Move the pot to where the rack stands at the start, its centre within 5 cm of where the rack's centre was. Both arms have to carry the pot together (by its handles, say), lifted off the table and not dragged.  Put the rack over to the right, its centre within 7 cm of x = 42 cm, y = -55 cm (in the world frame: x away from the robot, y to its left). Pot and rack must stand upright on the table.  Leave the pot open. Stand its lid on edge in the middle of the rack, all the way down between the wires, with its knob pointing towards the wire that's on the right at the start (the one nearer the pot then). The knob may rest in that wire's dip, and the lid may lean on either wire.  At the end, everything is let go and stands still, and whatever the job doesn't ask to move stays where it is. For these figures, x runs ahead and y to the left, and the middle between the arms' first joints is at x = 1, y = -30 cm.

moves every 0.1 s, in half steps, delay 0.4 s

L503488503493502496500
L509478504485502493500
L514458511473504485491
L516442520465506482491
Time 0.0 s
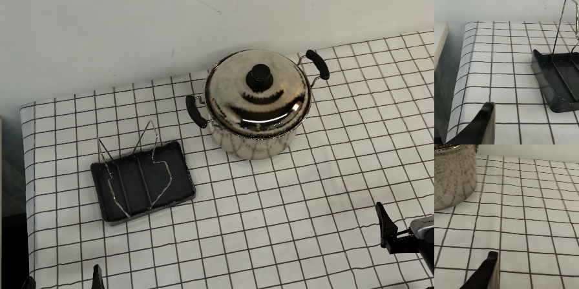C563 R582671309486538592598491518101 L439671277487531594598491517100

L517438533461504481489
L515442542459502480493
L516454555455500481489
L514460563454496485492
L512472573455492490488
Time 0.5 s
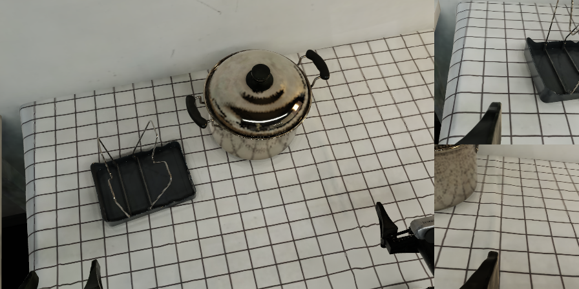C563 R582671309486538592598491518101 L441665278491548588598487517091

L511480578455490492492
L508490555468494495500
L511498558470494497490
L515508567467492499490
L514504563473492500495
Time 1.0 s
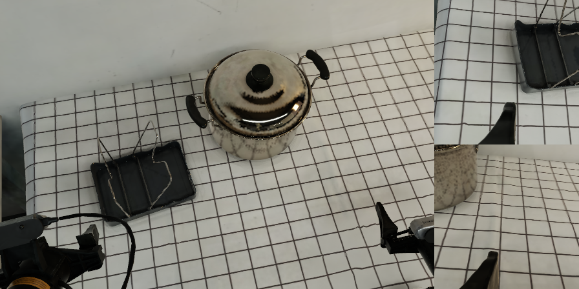C563 R582671309486538592598491518101 L444655290497574568596482523073

L515512561475492502489
L514518555475492502489
L515518553477492503495
L512516546481494504500
L509510533487496503500
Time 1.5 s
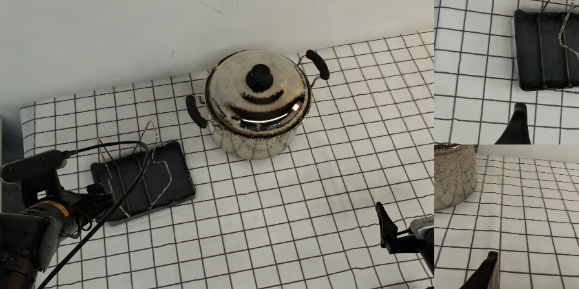C563 R582671309486538592598491518101 L446656304496588548594487532059

L506508526491496502494
L507508522491496502494
L508508520491496502500
L508508518493498503500
L506508518493498503500
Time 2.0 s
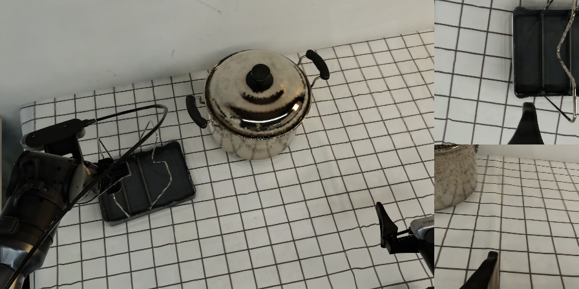C563 R582671309486538592598491518101 L448660313493593535593494537050

L506508518493498503500
L506508520493496503500
L505504513
L502502509
L501500504
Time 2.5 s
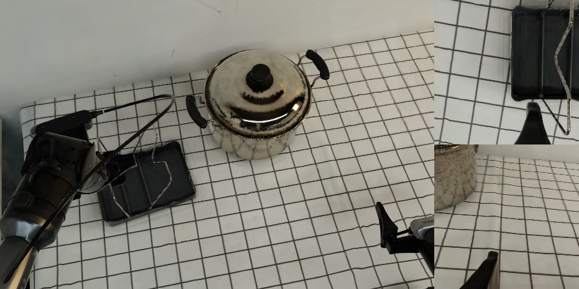C563 R582671309486538592598491518101 L450662316491595530592497539046

L501498504
L501498504
L501498504
L501498504
hold
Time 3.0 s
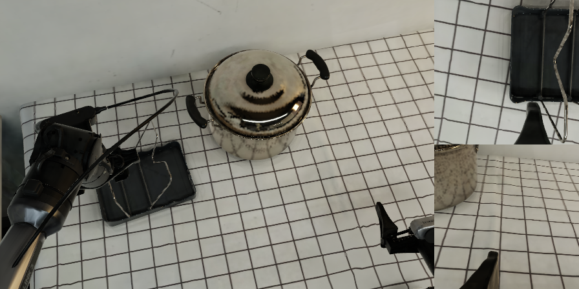C563 R582671309486538592598491518101 L450663318490596527592498540046

hold
hold
hold
L499518512
L497536524500502500500
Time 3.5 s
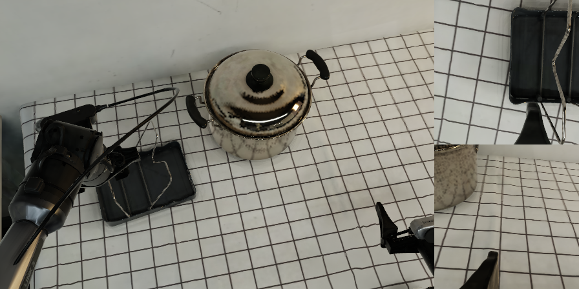C563 R582671309486538592598491518101 L450663318490596527591499540046

L495558532
L492566533
L491564529
L491548522
L492538519
L493534515
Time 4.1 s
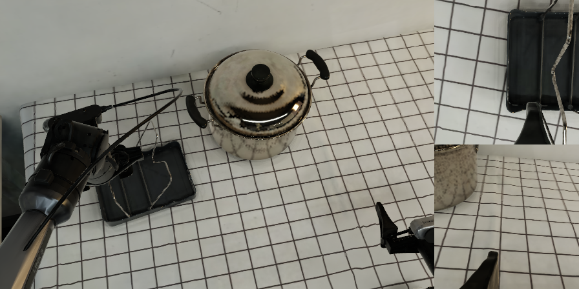C563 R582671309486538592598491518101 L450670322490596526592499540046

L491532512
L491528510
L492522508
L494518509
L494518509
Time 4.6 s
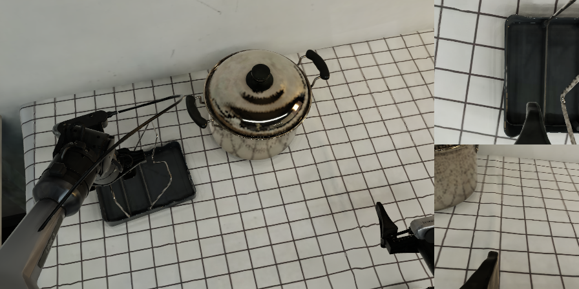C563 R582671309486538592598491518101 L450678325490596526592499539046

L494520507
L492518506
L493512505502500498482
L493508503502500498482
L495504503502500498491
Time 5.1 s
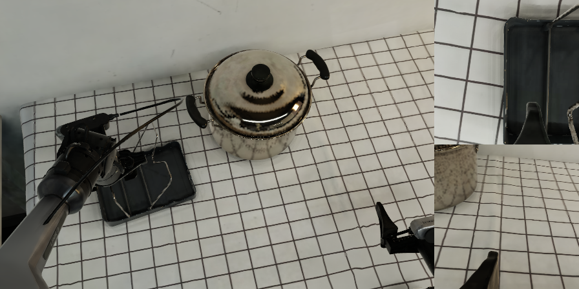C563 R582671309486538592598491518101 L449682326490596526592499539046

L498504502
L498504502
L498504502
L498502502502500500472
L498502502502500500472
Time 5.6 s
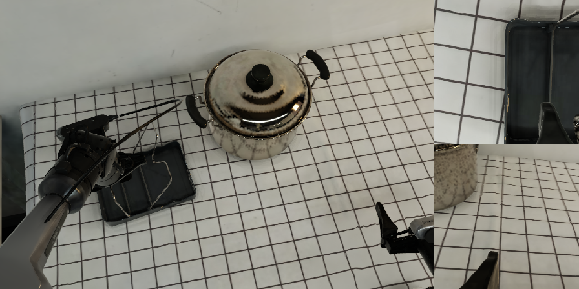C563 R582671309486538592598491518101 L449684326490596526592499539028

L500500500502500500486
hold
hold
hold
hold
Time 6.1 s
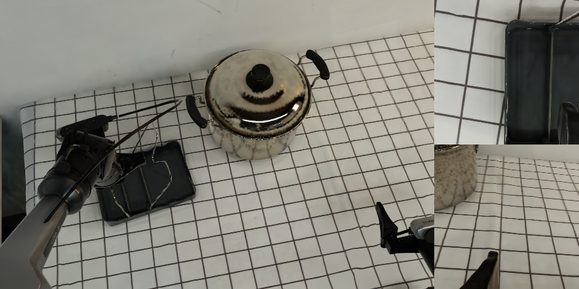C563 R582671309486538592598491518101 L448684327490596527592498539004

hold
hold
hold
L500476502
L500450500
L506444473
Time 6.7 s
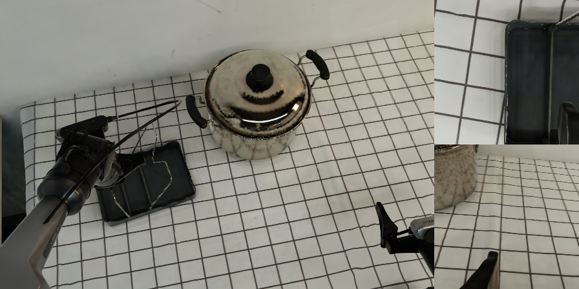C563 R582671309486538592598491518101 L448684326490596527592498539004

L516442446500504498497
L525448434
L534466426500506498498
L539478421
L539484419500504498498
L527484445
L534484450503504497498
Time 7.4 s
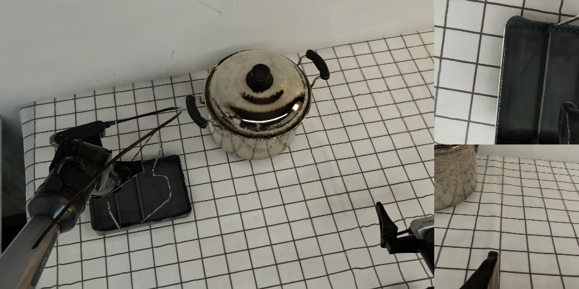C563 R582671309486538592598491518101 L450677319489596527593500538003

L545482447503504497498
L556484435503506497498
L539484454
L545486463
L559486464500502498498
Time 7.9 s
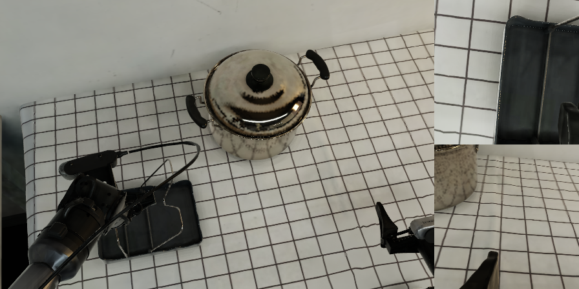C563 R582671309486538592598491518101 L456677305490596527594500534003

L575486460500504498498
L552486471
L554488480
L567488485500502498498
L583488486
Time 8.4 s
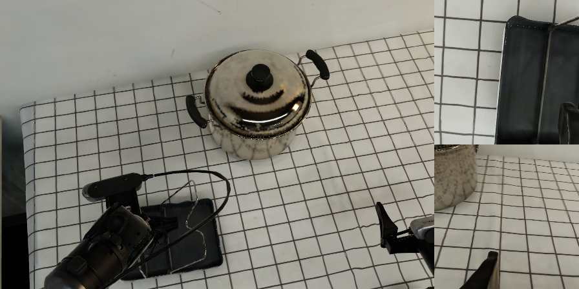C563 R582671309486538592598491518101 L467676296491595528595500530003

L561488492
L561490494500502500498
L566492497
L572494498498502500498
L562492498
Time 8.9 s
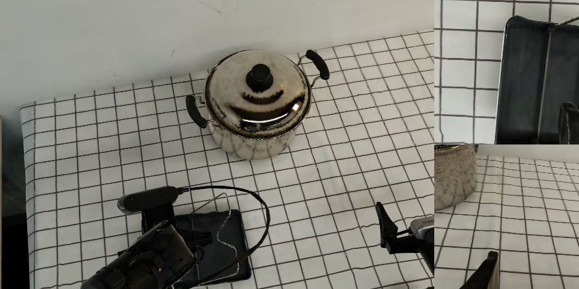C563 R582671309486538592598491518101 L481676292492595530596499527003

L540504497
L521514497
L513520497500500500498
L511518498
L513514499
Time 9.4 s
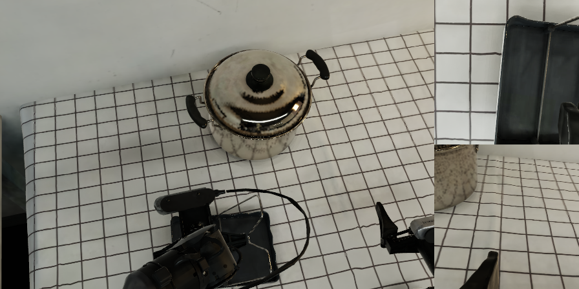C563 R582671309486538592598491518101 L494677291493595530597499525003

L511514498
L509516498
L505520497
L501524494
L499520494
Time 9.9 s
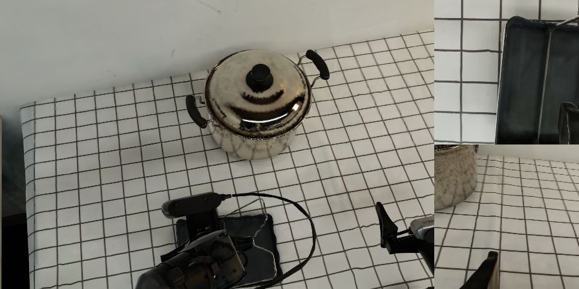C563 R582671309486538592598491518101 L495681291493595531597499526003

L497518493495500505498
L495516493495500505498
L494514492495500505540
L494514492494500507540
L497508493495500505528
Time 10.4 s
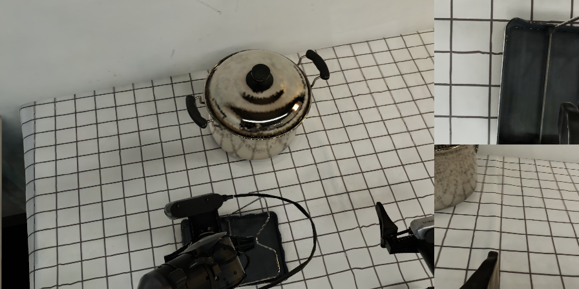C563 R582671309486538592598491518101 L497682292495595532597496526003

L501500496498500502508
L502496498
L502494498
L502494498
L502496498
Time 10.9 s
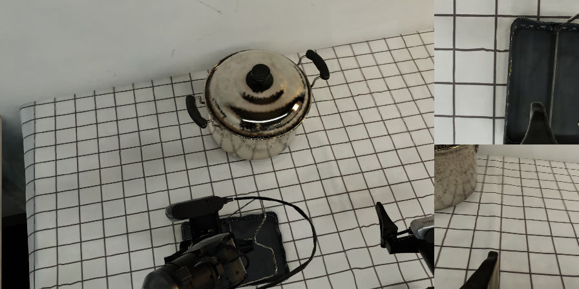C563 R582671309486538592598491518101 L496685291493595530597500525041

hold
hold
hold
hold
R497478503492500500500 L500478500506502501500
R492454508486498499500 L500458502510506500500
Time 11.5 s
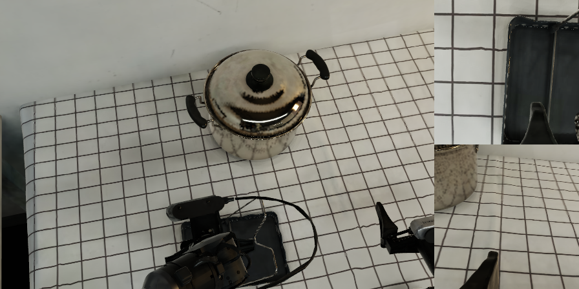C563 R582671309486538592598491518101 L496684291493595530597499526041

R484420527476496499489 L499426504518510502500
R478398542469496499489 L499404506524512503500
R471400563467494501487 L496396519528510502500
R466410578465492500492 L491396531529508500500
R465436580469490501489 L487422548521500497500
R468454579473490502492 L486446560516494493500
R473466574477492501500 L485464566512490491500
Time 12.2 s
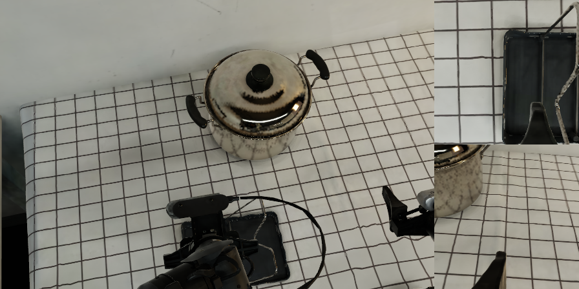C563 R579658314485551585598494521089 L497673291494592538598498520041

R472476576479492501493 L483472572510488490500
R474482578479494501493 L487478575511488488500
R474488578481492502500 L493482576509488488500
R476496579481492504492 L495488577509488486500
R475504581481492504493 L495492577507488485500
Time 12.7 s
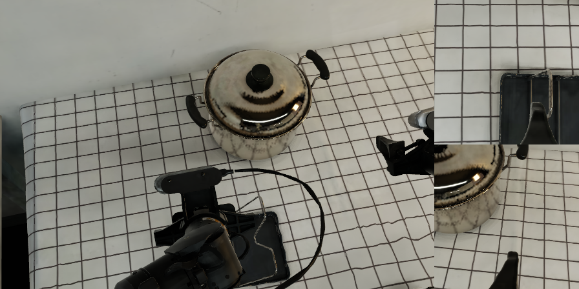C563 R572645330479567571596500528074 L495660300496587549597492522041

R475506581483492504500 L495494577507488485500
R477512581483492504492 L495496577509488486500
R478518579483492504492 L494498579509488486500
R478522577485492505500 L494500579509488486500
R479526573487492505493 L493502576509488486500
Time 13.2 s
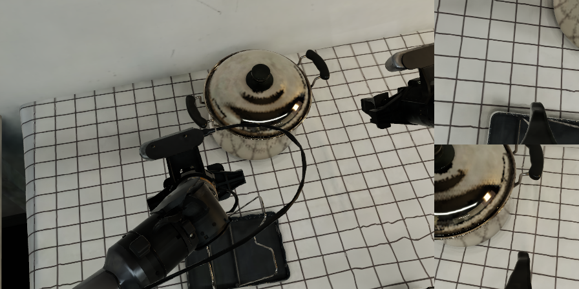C563 R567645347474576559594507532063 L492656314497585553594484531041

R483528566487492505493 L494504570509488486500
R485526554489492504500 L496504563507490487500
R488522544491494504500 L496502554507492489500
R492514533493496503500 L498502543506494491500
R496512528495496503500 L498500536506496491500
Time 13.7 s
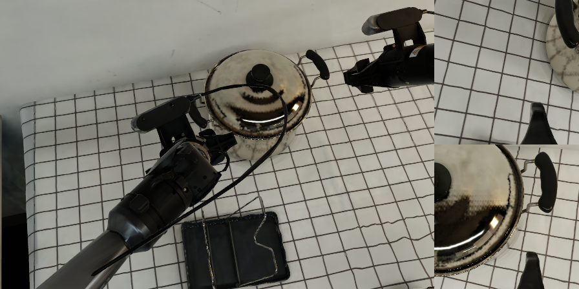C563 R561649364469582548592514536051 L490656328499583556589475539041

R497510522 L499500531506496493500
R497510520498496502500 L500500529506496493500
R498508518 L500500527505496495500
R498506518496498501500 L500500527505496495500
R498506518 L498500526506496493500
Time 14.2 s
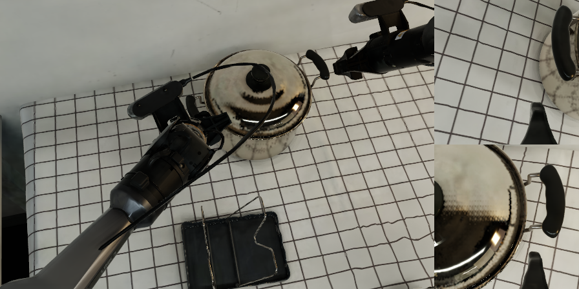C563 R559654372465584542591518538049 L488657336500582558585469543041

R498506516495498503500 L498500526506496493500
R502504511 L499500522505498495500
R503502507 L500500516503498495500
R503498505 L501498513
R503498503 L501498513
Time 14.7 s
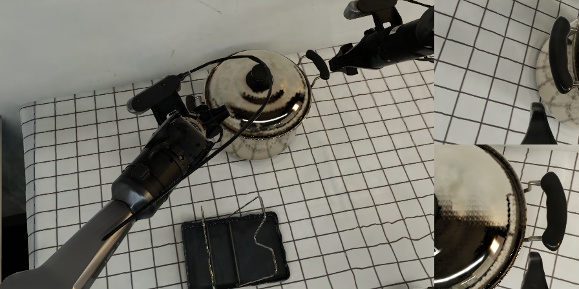C563 R558656375464584540590520540049 L488657340500581559584468544041

R503498503 L501498513
R503498503 L499500512
L500500508
L501500506
hold
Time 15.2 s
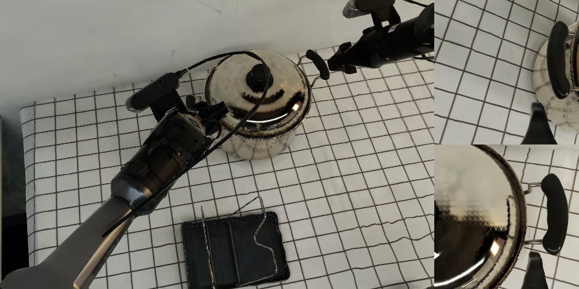C563 R558657376463585539589521539049 L488657341501581559583466545041

hold
hold
hold
R491514510500500500495 L500512516
R484530523500502500495 L501526531
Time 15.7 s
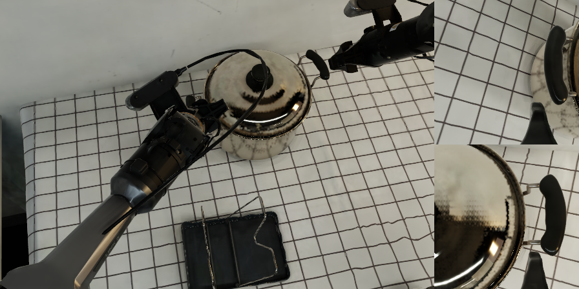C563 R558657376463584539589521540049 L488657342502580560582465545041

R475548535 L501542548500502500500
R470552542 L500548551
R470546540 L501546549
R477528530 L502530535
R480520524 L504524526
R485518521506504501500 L503520521
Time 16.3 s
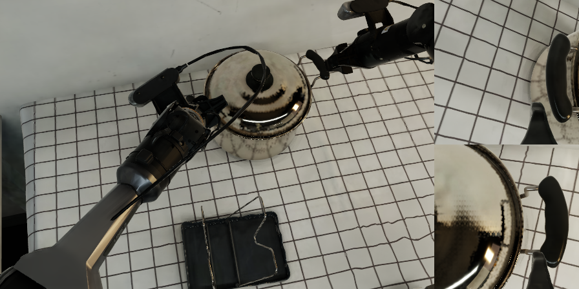C563 R557663379463585537590521539044 L488662347502580560582464545041

R485518519 L502520519
R486516515 L500518516
R487516511 L501514515
R488516509 L501512513
R490510508 L502506509
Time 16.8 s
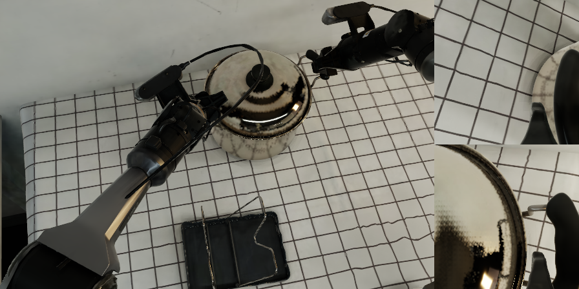C563 R553670385464585538590521539044 L488670355502580560582464545041

R490508508 L500506508
R490508510 L500508510
R488508509 L500508510
R490504508 L500506508
R492500506
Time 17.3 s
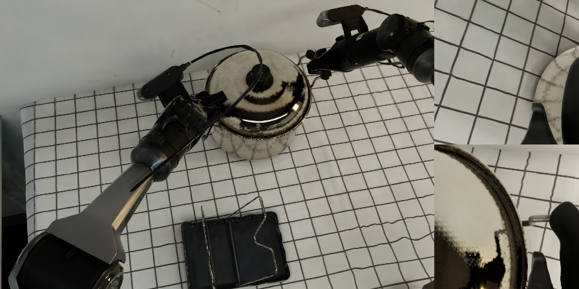C563 R551673386464585538590521539044 L488673357502580559582464545041

R495496505
R495496505 L500496500
R495496505
R495496505502500500460 L500496500502502502460
R495498503502500500460 L500498500502502502460
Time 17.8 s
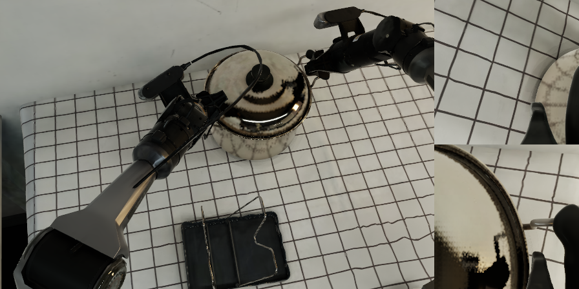C563 R551675386464585538590521539044 L488675358502580559582464545041

R497498503502500500471 L498498500502502502474
R505500503502502498476 L496498499500500502477
R503500503500502498476 L496500499500500502477
R503500503500502498476 L496500499500500502477
R503500503 L496500499
R502498502 L496500499
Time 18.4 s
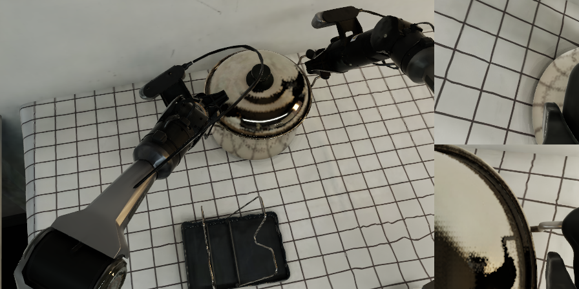C563 R549675386463585538589521539025 L489675358503580560582464544024

R502498502
R502500502
hold
hold
hold
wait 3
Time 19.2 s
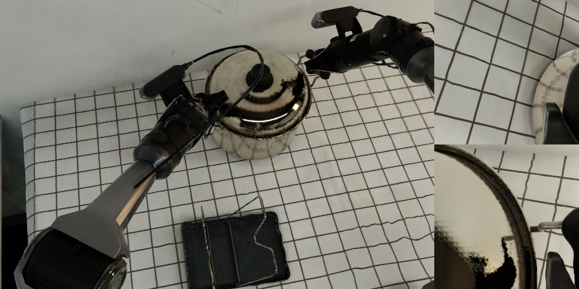C563 R549675386463585538590521539025 L489675358503580560582464544024

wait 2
R502484502 L498484498
R502470502 L498470500
R491446496 L489444493
R482424490 L480424489
R460428476506500501490 L458432478
R444438469510502502490 L439444470507502495490
R440452466510502502490 L436460467507502495490
R440464466510502500490 L436474467505502495490
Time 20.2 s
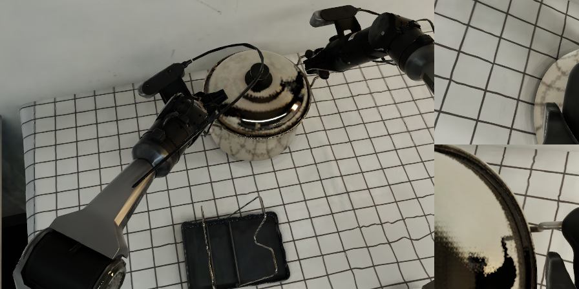C563 R548673385464587535590522537025 L487672357501582558583467545024

R440468466510502500490 L435476469507502495490
R446466469512502501490 L441476472508502494490
R441466470512502501490 L437476471510502494490
R440468468512502501490 L435476469509502496490
R445468471512502501490 L439476472509502496490
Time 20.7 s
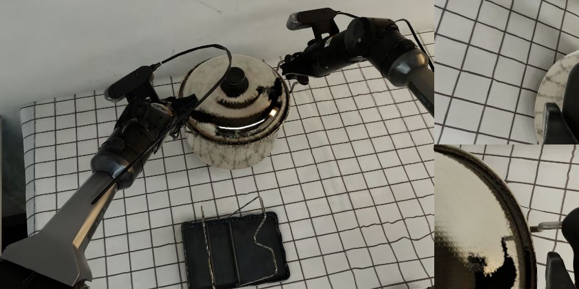C563 R535669377464587534590523536025 L474668350502582557584468544024

R445468471510502500490 L439476472509502496490
R444468469510502500490 L437476471510502494490
R447468471510502500490 L440476474510502494490
R445468471510502500490 L438474475511502496490
R443468472510502500490 L436474475513502497490
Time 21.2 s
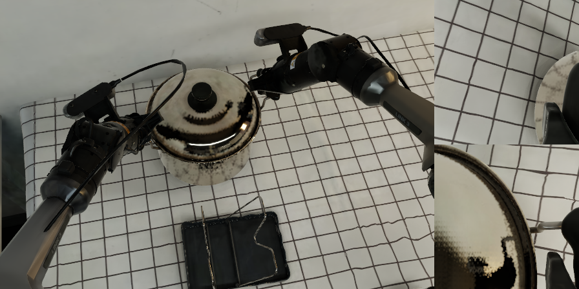C563 R519669367466587536591522535025 L458668340503583556584468543024

R444468475510500500490 L437474477513502497490
R443472472508500500490 L436476475511502496490
R441478470506502499490 L434478473511502498490
R446480469506502499490 L436480473509502498490
R453492471 L446492477509502498490
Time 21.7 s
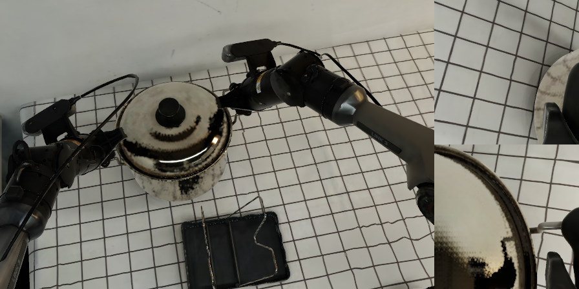C563 R506668359467587537592521534025 L445667333505583556584466542024

R464502477 L457500482509502498490
R473506484 L466504488509500498490
R483500492 L477498495509500498490
R495502503 L487498505510500500490
R504506509 L497500512510500500490
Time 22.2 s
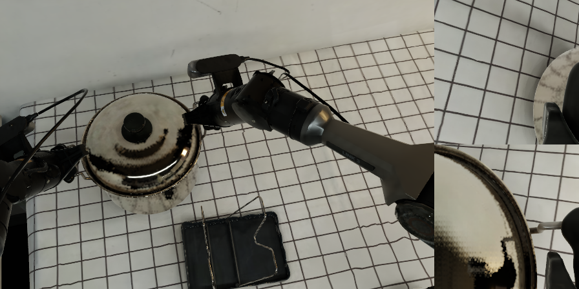C563 R493668351467586540592520534025 L431668325507582557585465540024

R510508510 L501502515510498500490
R512510509 L503504515508500500490
R512512509 L503506515508500500490
R512508509 L503502515506500499490
R512508509 L503500515506500499490
